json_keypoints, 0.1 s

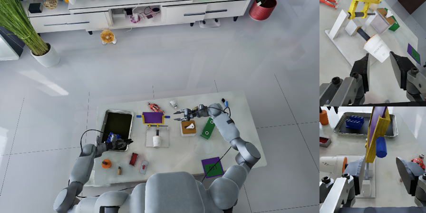R 542 -107 248, 10 88 -47, 100 -9 3, 45. L 400 230 172, 24 -90 -37, -61 -44 66, 27. Camera 69 29 1474, 42 -2 -91, -7 -100 -1
{"right": {"points": [530.3, -211.8, 304.4, 509.7, -103.7, 246.5, 574.3, -109.7, 248.8]}, "left": {"points": [371.1, 337.8, 217.1, 385.5, 220.0, 187.6, 414.2, 240.6, 156.6]}}

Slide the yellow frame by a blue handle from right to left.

{"right": {"points": [530.2, -210.8, 306.0, 509.7, -102.6, 248.5, 574.1, -108.5, 250.8]}, "left": {"points": [370.9, 337.9, 217.0, 385.4, 220.1, 187.5, 414.0, 240.7, 156.6]}}
